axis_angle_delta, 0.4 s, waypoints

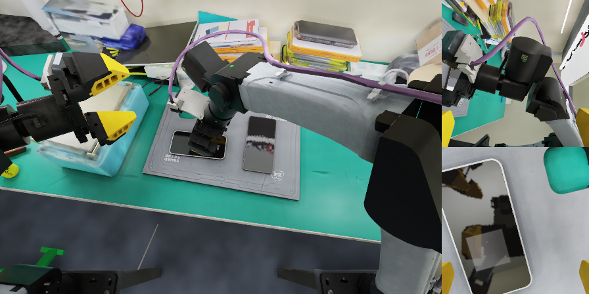R 355 29 72, 20 27 -94, 93 -35 9, 93. L 297 152 268, 52 -82 -22, 10 -20 97, 92. Camera 61 -2 566, 44 0 -90, 0 -100 0

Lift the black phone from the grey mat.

right position: -1.2 0.9 -0.8; rotation: -0.01 0.15 0.99 13.5; gripper: 9.3
left position: 0.0 0.0 0.0; gripper: 9.3
